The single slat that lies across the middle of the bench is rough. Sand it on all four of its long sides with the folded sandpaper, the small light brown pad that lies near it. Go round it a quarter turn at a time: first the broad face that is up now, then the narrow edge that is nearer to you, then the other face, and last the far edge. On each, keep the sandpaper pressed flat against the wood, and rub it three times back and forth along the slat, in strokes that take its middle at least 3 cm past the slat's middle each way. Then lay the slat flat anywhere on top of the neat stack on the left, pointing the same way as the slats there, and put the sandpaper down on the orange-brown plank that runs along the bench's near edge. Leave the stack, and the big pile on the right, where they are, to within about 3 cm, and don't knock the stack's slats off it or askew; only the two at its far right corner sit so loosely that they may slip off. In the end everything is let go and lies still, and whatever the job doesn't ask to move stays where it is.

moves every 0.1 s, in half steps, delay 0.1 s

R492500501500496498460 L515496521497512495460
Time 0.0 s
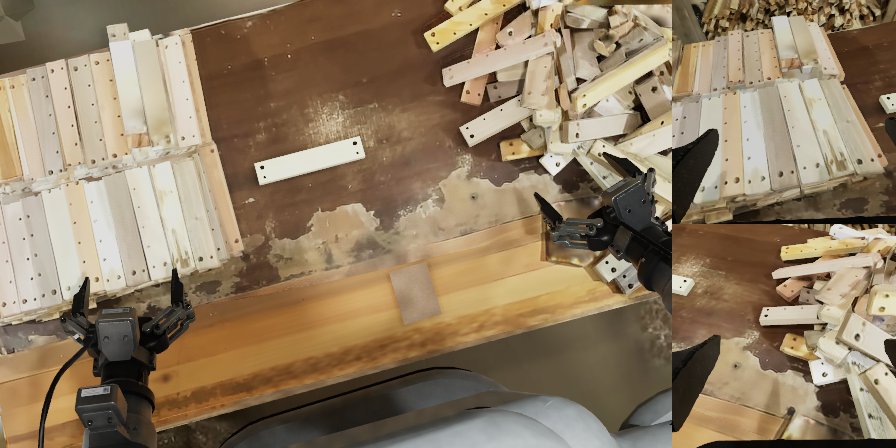C581 R575780307460561568586499551101e623691177 L442775278491554583600501510101e453703130

R485502504498492498460 L530492543491526491460
R464502509497484493468 L532480564493532491469
R448502510496476489488 L532476568493532491488
R431500513496470489500 L532480564493530491500
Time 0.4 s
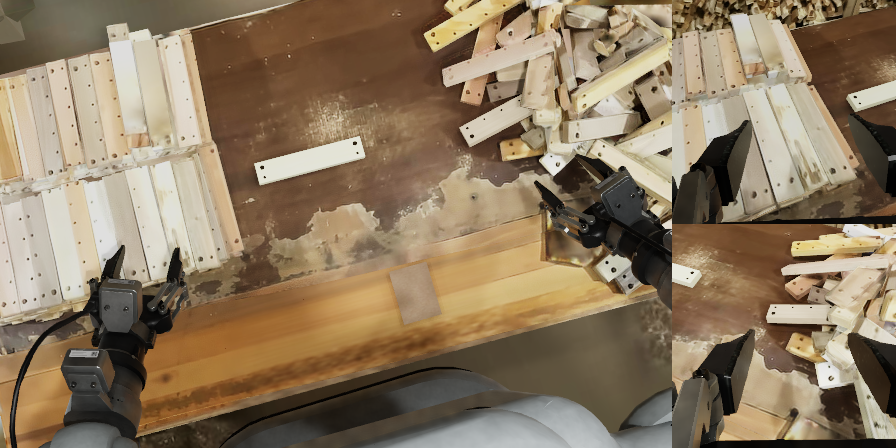C581 R571781307457564564581497558062e626692181 L449775285510560579600494492062e443708137

R425502516496466489500 L529482561493530491500
R448500512497478493500 L518490539497518495500e435516551
R449498512497478491500 L501492518513534532500e406474532
R436506508494470487500 L504502501522558566500
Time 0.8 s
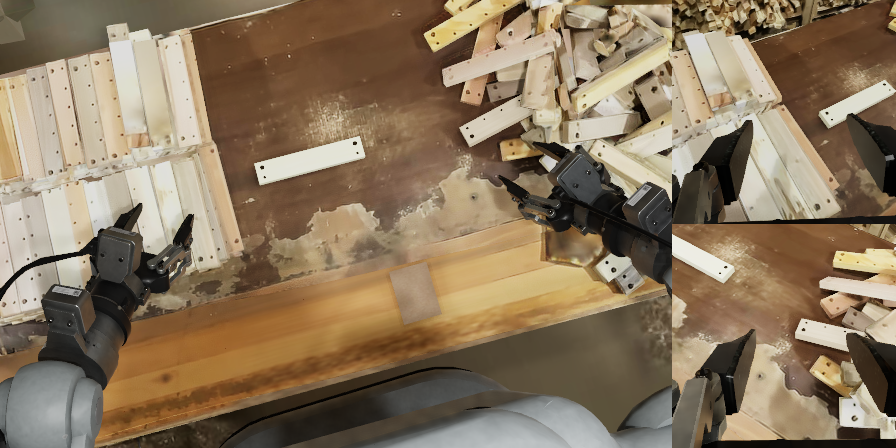C581 R559782310451570553569493572061e632694194 L453772295525562575596493473061e428713148

R449496512497478491500 L505504497515542547500
R448498512497478493500 L509502497515544547500
R436506508494470489500 L504502499522560568500
R453500515499478492500 L502500500515542547500
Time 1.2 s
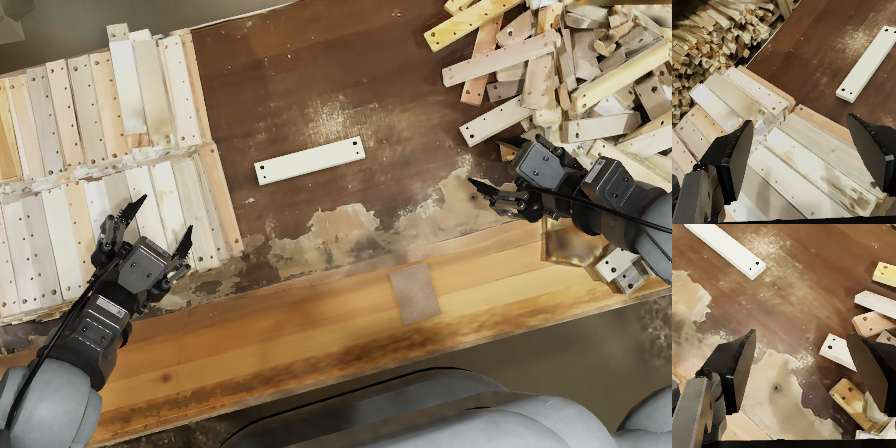C581 R548783311448575540554492584061e635697207 L453772294525562574574537444061e411704153

R453500515499480492500 L506500499515542545500
R440510509494472487500 L504500499524558567500
R453500515497478491500 L502500500517542547500
R453500515497478491500 L506502499515542547500
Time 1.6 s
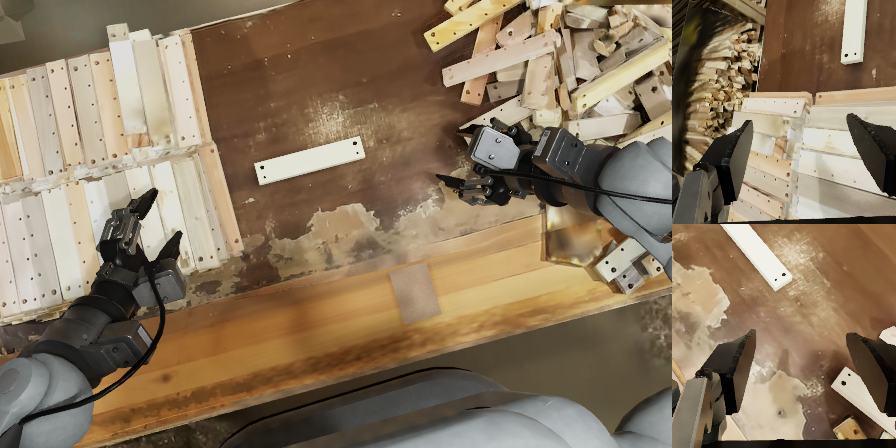C581 R537783313448580530538491592061e635701223 L453772294526562574531567433061e398695161

R442510509494472487500 L502500500522558566500
R453498517497480493500e484512576 L504498499515542545500
R451504517497480493500e478514577 L504498499515540545500
R445516514496472487500 L504500499522556564500
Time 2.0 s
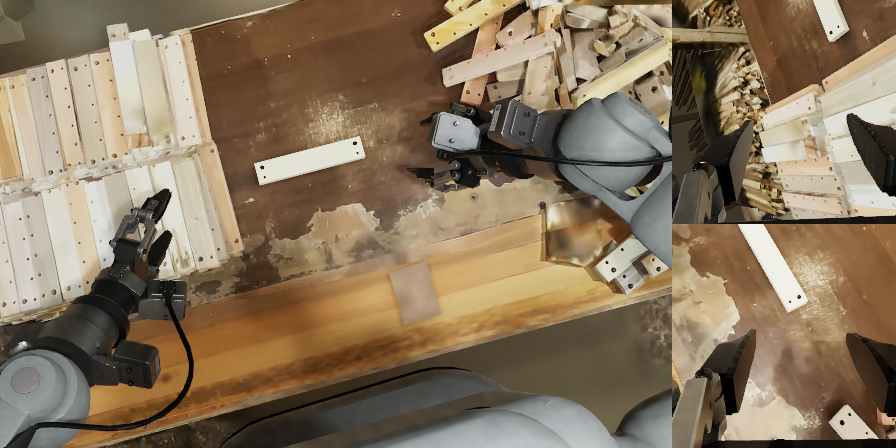C581 R528784315449584519522492597061e631705238 L453773294526563573482578440061e391690167

R449506514497478491500 L504498501517542547500
R455514515497482491500 L504500501514538543500
R449530512496478489500 L502500498518548555500
R443528513495480491500 L502498500519544549500
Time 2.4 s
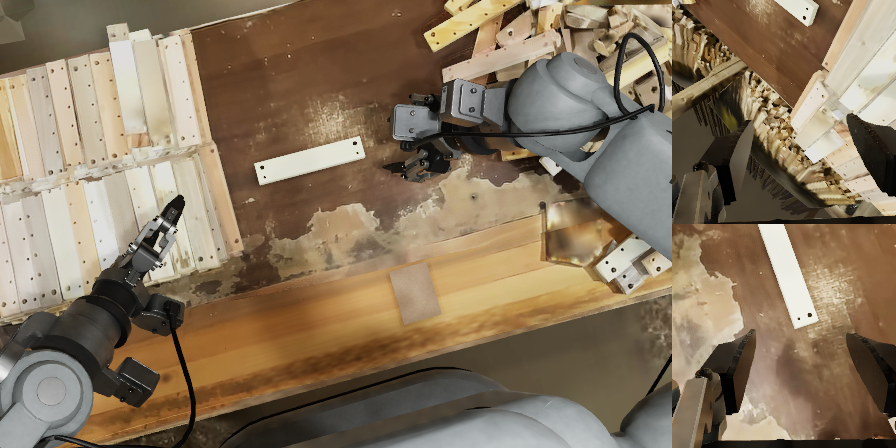C581 R518787317453588509505493600061e623709252 L453773294526563573436568464061e388687171

R449534516495482491500 L504498499517540545500
R449542514495480491500 L502500498517542549500
R449544512497480491500 L502500498515542549500
R468530511497488493500 L502498500509528532500
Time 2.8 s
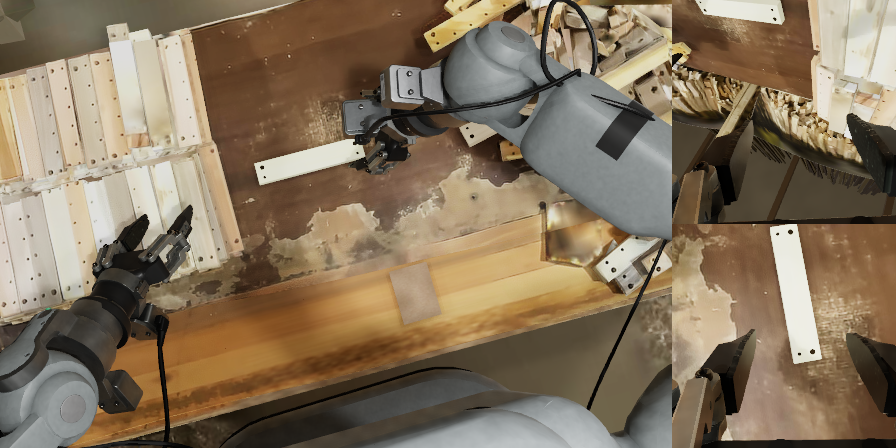C581 R506794319458591499490496599061e611713264 L453773294526563573409541497061e385684174

R474526508497490495500 L502498500511526530500
R476526510499490496500 L500500500513530534500
R475524506499490496500 L502502498509528532500
R481518505499492496500 L502498500508522526500
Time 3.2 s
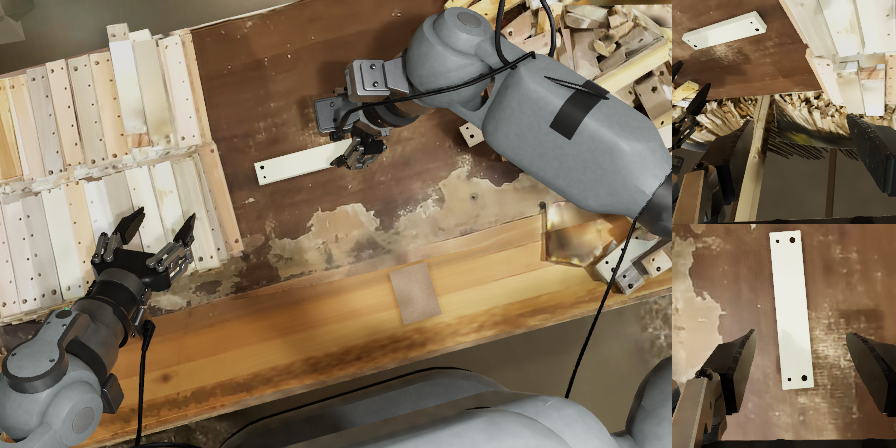C581 R500799320461592495482498598061e603715271 L453773294525564573403517519061e384683176

R485516504499494496500e470510509 L502498500509518522500
R489514504e473512504 L502498500505516517500
R491506503 L502500498503510509500
R496508501498498498500 L500498502507518519500
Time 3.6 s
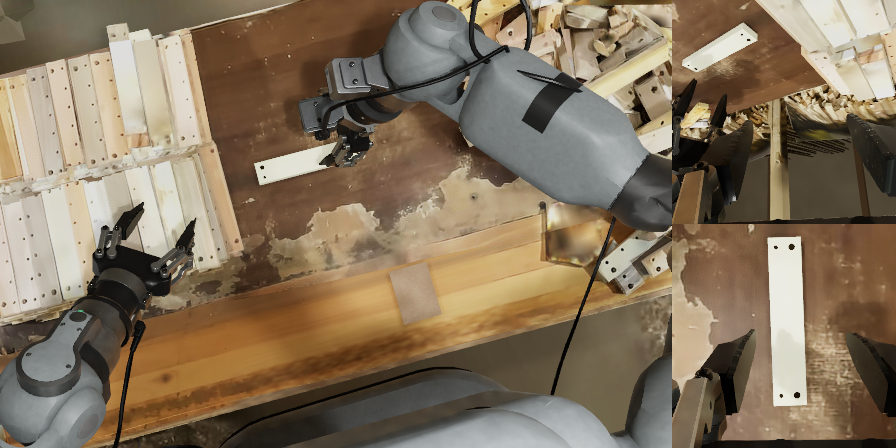C581 R497802321463593493478499598061e597717273 L453772294525564573405502531061e384683177

R492508501498496498500 L500500500513530534500
R488510502498496498500 L500500500514534541500
R491510503498496498500 L500502498512534540500
R496506501 L502500498506520523500
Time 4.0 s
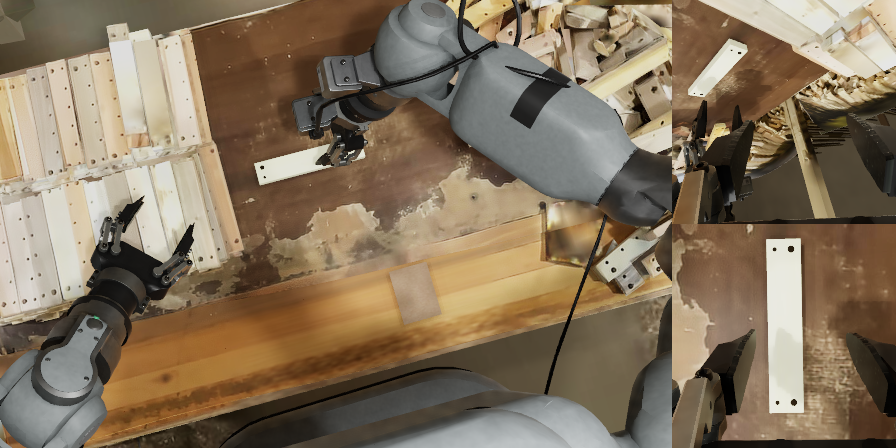C581 R495803321465593491476500597061e595717275 L453772295525563573416476549061e383682178

L500498500501506506500
hold
hold
hold
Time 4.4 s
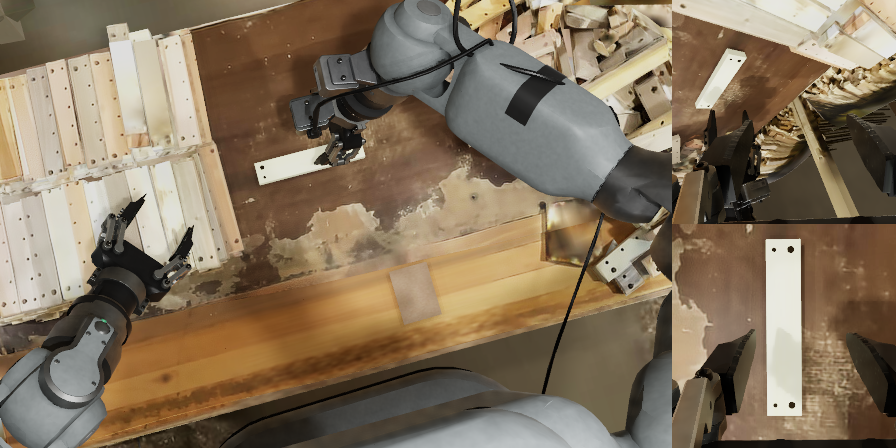C581 R495804322465593491475500597061e593717275 L453772295525564573421470553061e383681179

hold
R495516493
R490532486
R489540480500498500500
R490536484
R492530489
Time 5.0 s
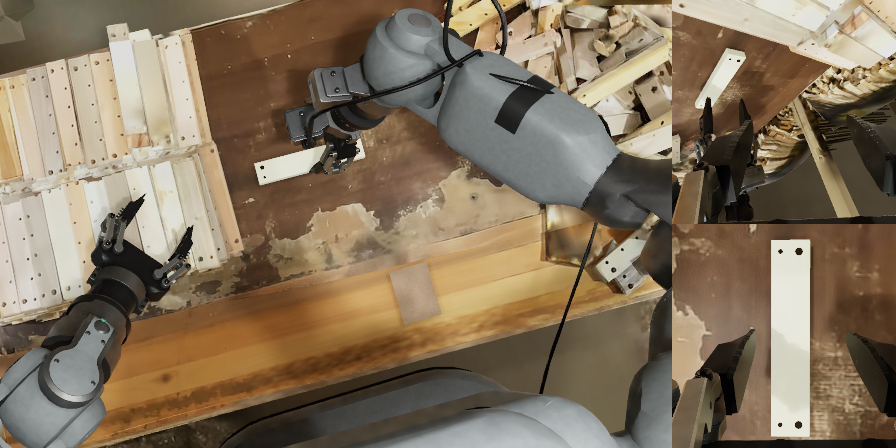C581 R493809320465593491474500597061e591719274 L453772295525564573421470553061e383681179

R493524491
R497520491
R499514496
R496514497
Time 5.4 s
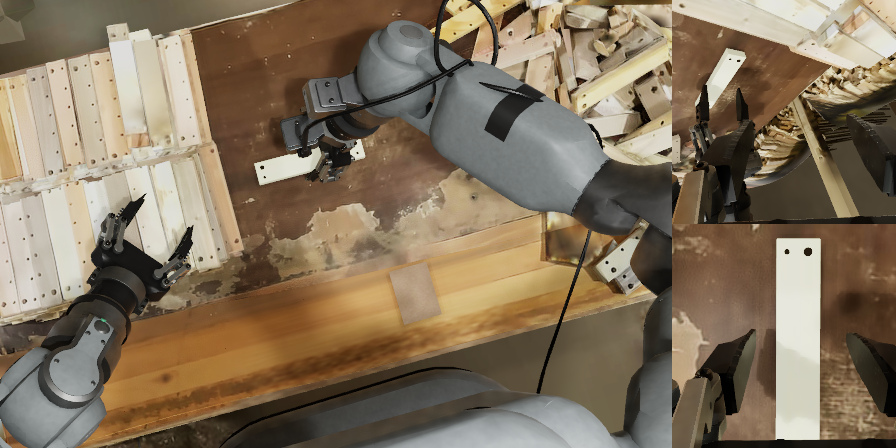C581 R492813318465593491474500597061e589720273 L453772295525564573421470553061e383681179

R496516497
R496516497
R498516498
R498510498500500500460e489510492
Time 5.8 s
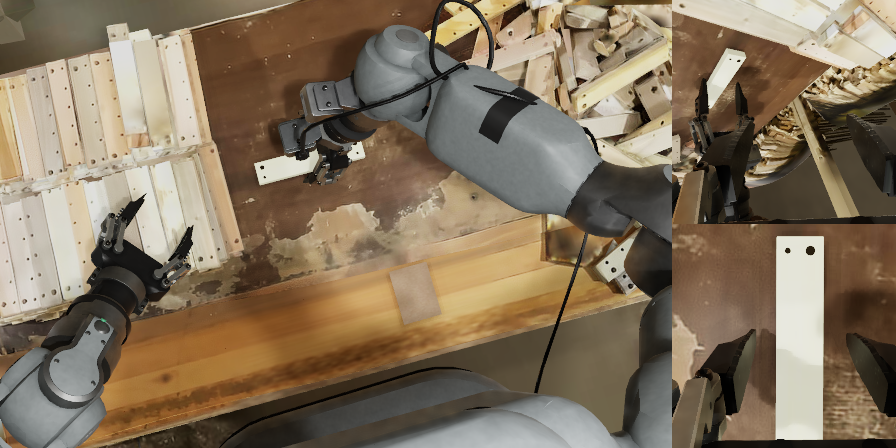C581 R491816318465593491474500597061e588721273 L453772295525564573421470553061e383681179

R500504498498500500460e493508493
R498500498498500500460
R500500502500500500468
R500500502500500500470
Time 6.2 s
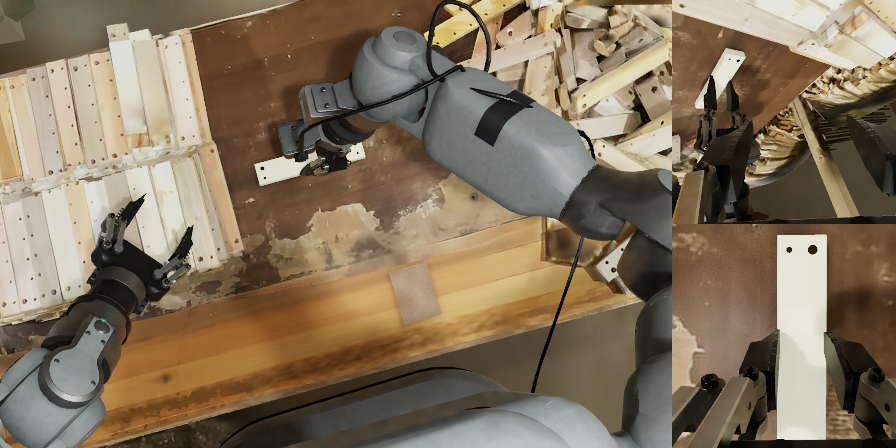C581 R490817317465593490474500596030e587722272 L453772295525564573421470553061e383681179

R500500502500500500470
R500500500500500500470
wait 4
R500488500499500504490 L506500503498506498500
R500474500499500508490 L509502507497512495500
R498450500496498514490 L507500517495518493500
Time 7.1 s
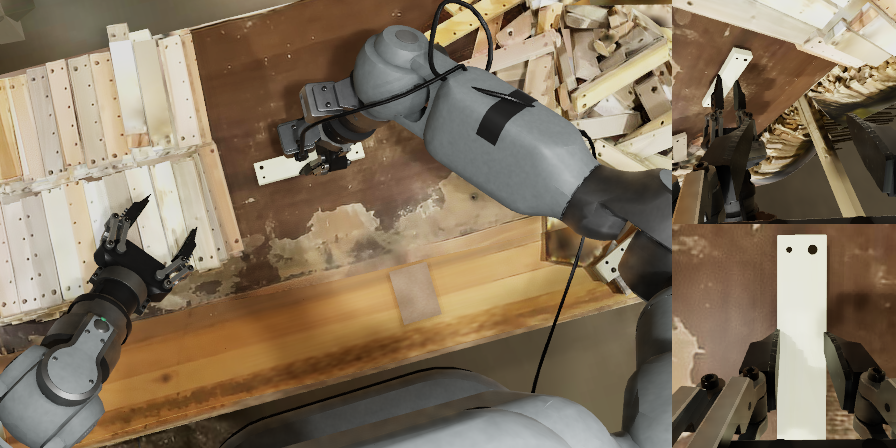C581 R490815317464593490474500596030e588722272 L455772294529565571422473557061e382681180

R496432497493496519490 L506500523493524491500
R498448502496498515490 L498496524497516495500
R496454499495498519490 L498496526497518495500
R489444490491496529490 L515498521494526489500
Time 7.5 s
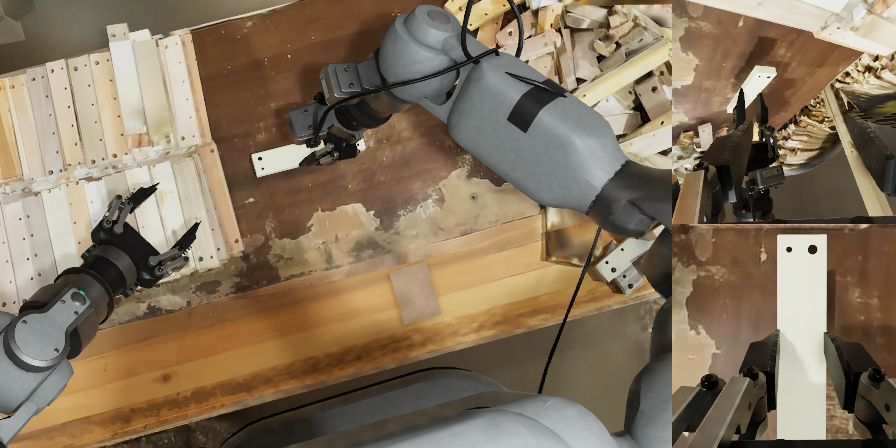C581 R490805317453587485472501596030e593720271 L458773297542566562430480569061e382681183

R495452495491496533490 L507498531494528489500
R495466495490496535490 L507500533491528491500
R495480491487496532490 L507498535491528491500e503524559
R499482494487496532490 L509498534493530491500e504524565
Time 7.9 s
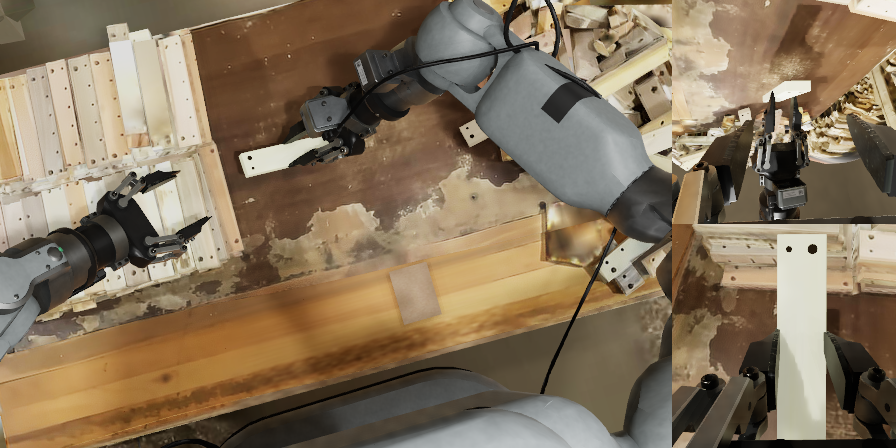C581 R487795315434572477467500594030e596720268 L462772300560565546446491584061e382686190

R495482495489498531490 L511504532493528491500
R497486493490498527490 L515506533493526491500
R497492495493498519490 L516512527495516493500
R498496500494500511490 L514516525498506498500
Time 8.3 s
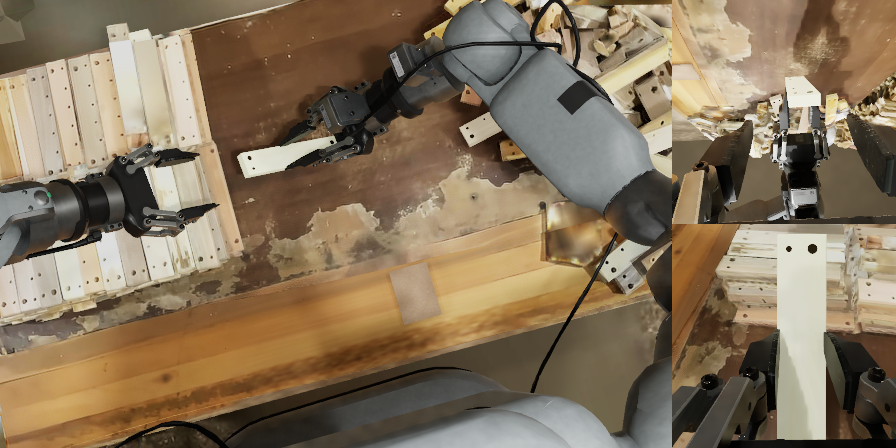C581 R486791313422555470464499593030e594722267 L466773305572563529464499593061e384691202

R500498500497500506490 L518520513e504504529
Re506490511 L521518509e502498527
Re510488512 L521520509
R504502501 L523520510
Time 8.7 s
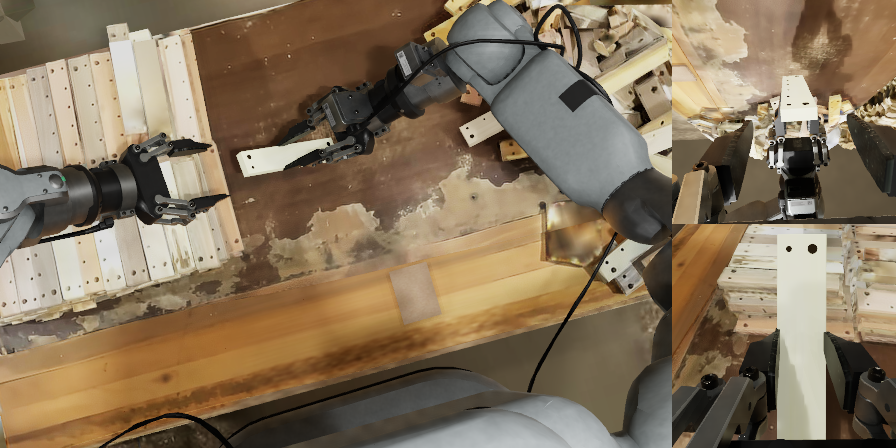C581 R486790313419551469464500593030e593722268 L469776307573562527465500594061e386693208

L521518509
L515514508
L511512506e499494518
L509510506e497490520
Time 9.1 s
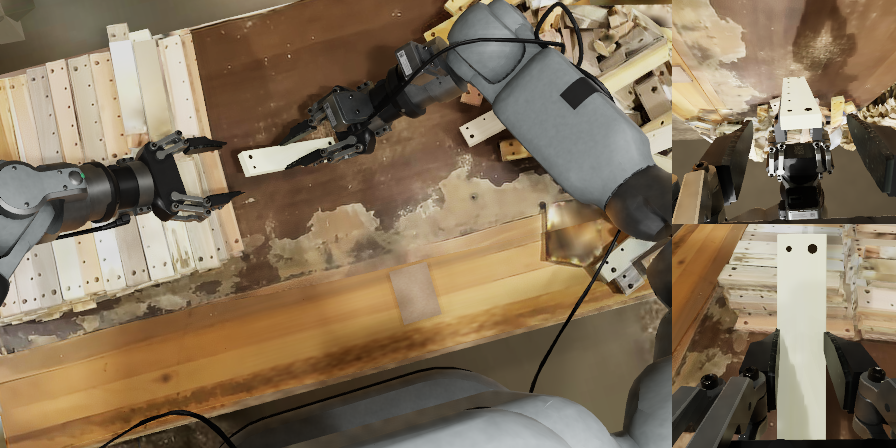C581 R486790313420551469464500593030e594721269 L473779309573562527465500594061e387696211

Re508490511 L510510504
Re508488511 L509510506
L513510506
L505506505
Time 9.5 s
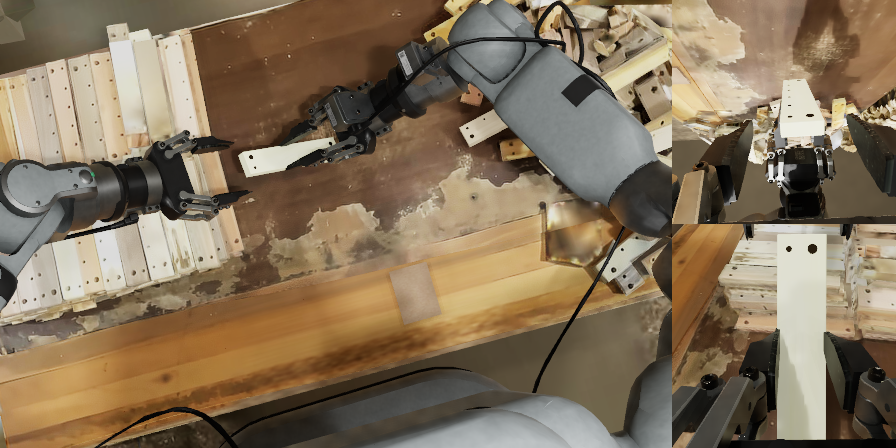C581 R486790313420551469464500593030e595720270 L475781309573562527465500594061e387695213

L502502502e497494508
Le497492508
hold
hold
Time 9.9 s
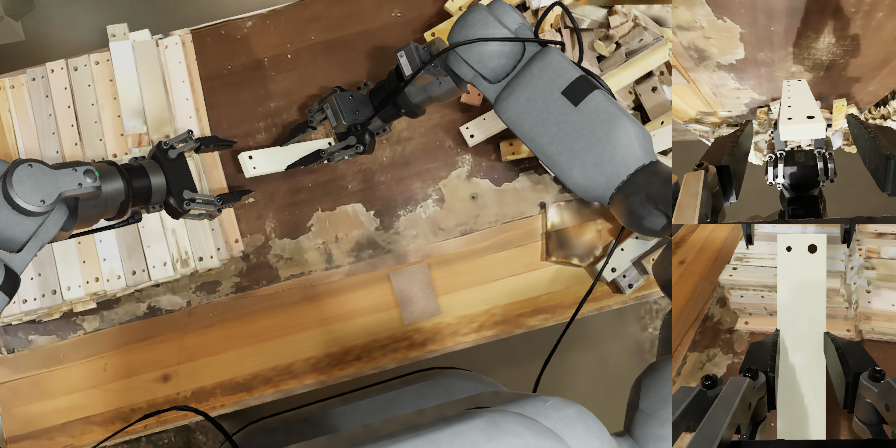C581 R486790313420551469464500593030e595720270 L476782310573562527466500594061e387695214

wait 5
L504500503
L505498507
L505496505500500500460
L502498502500500500460
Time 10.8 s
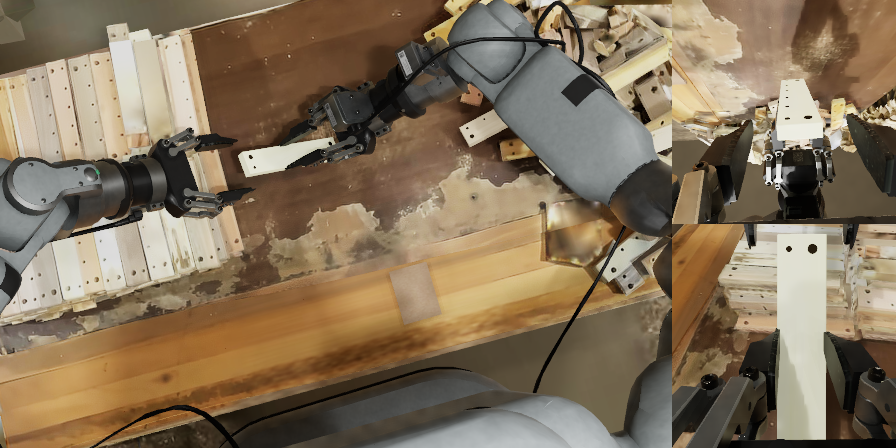C581 R486790313420551469464500593030e595720270 L476781310573562527465500594056e388695215

L502498500500500500460
L502498500500500500469
L502498500500500500471
L502498500500500500471
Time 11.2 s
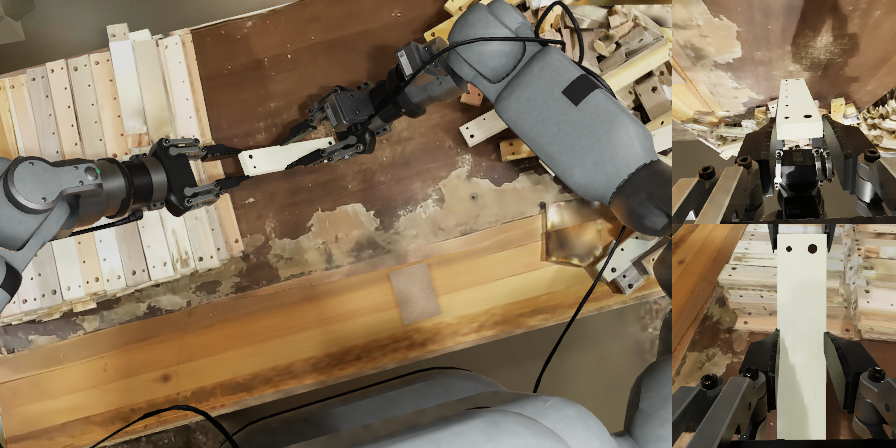C581 R486790313420551470464500593030e595720270 L476781310573562527465500594030e388695215

L500498500500500500471
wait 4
R500502500500500500526
R500502500500500500526
R500502500500500500523
R498500500500500500508
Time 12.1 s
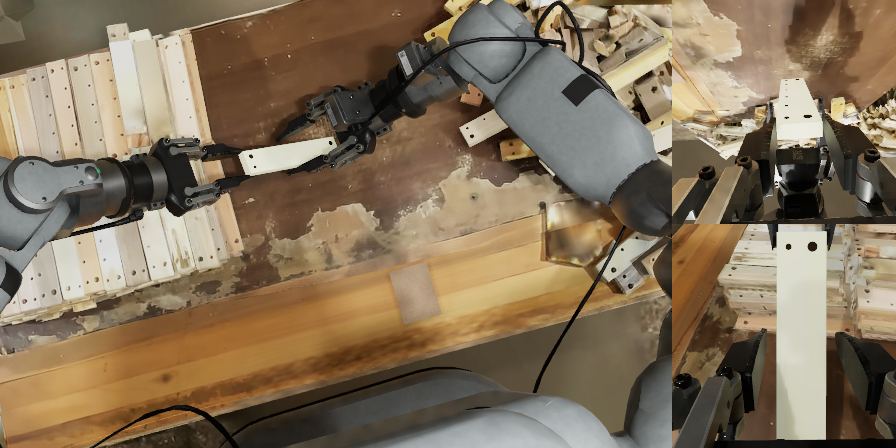C581 R486790313420551470464500593051e595720270 L476781310573562528465500594030e388695215

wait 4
R508496503
R514492504
R523488506500500498540
R527484506501500496540
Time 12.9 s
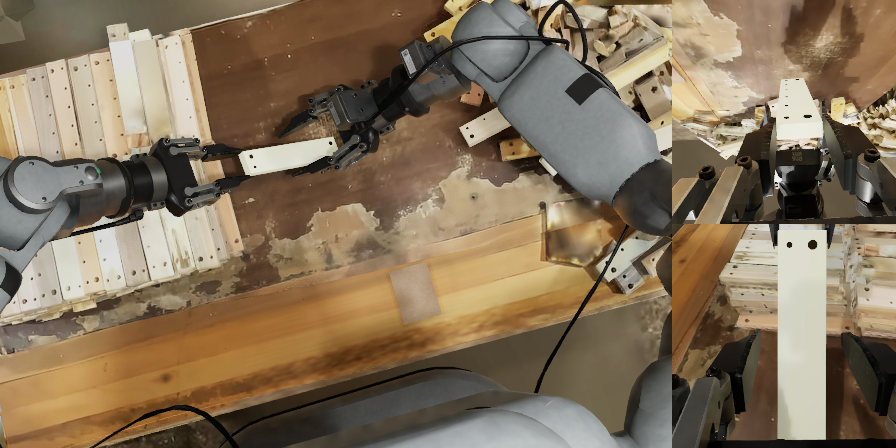C581 R488790314420551469464500593060e597719270 L476781310573562527465500594030e388695215

R546486493504500488530
R562488481507500481512
R541490482506500487500e552472490
R534492475508498485500e550470490
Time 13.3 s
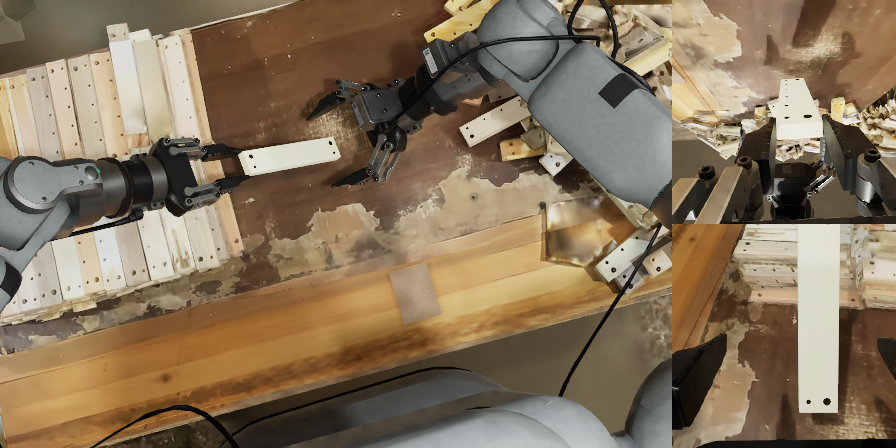C581 R497788313425560472465501594095e606715268 L476781310573562527465500594030e388695215

R549502461510498475500
R544498466507500479500
R539496460507498479500
R549502457510498473500
